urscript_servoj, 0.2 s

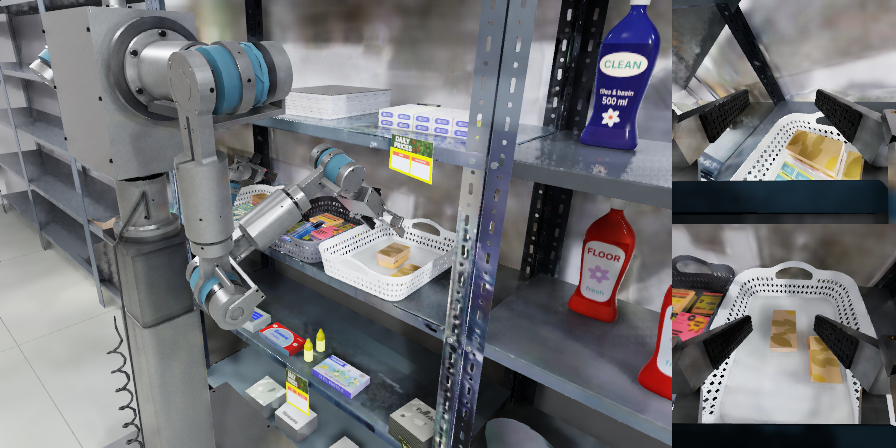R joints 95 -96 -81 -117 8 75 -20, 503 -265 107, 74 12 -66, 16 -99 0, 79. L joints 49 90 2 -78 28 123 -86, 519 311 161, 72 67 -19, 56 -72 -41, 84. Camera -352 -954 551, 65 67 -37, 72 -69 1
servoj([1.6651, -1.6821, -1.4093, -2.0408, 0.1462, 1.3139, -0.3418]) # right
rq_move(40) # right
servoj([0.8576, 1.5629, 0.0390, -1.3661, 0.4825, 2.1412, -1.5015]) # left
rq_move(26) # left

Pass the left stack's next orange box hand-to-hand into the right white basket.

rq_move(36) # right
servoj([0.8058, 1.6912, -0.0639, -1.1553, 0.3561, 2.1147, -1.6899]) # left
rq_move(20) # left
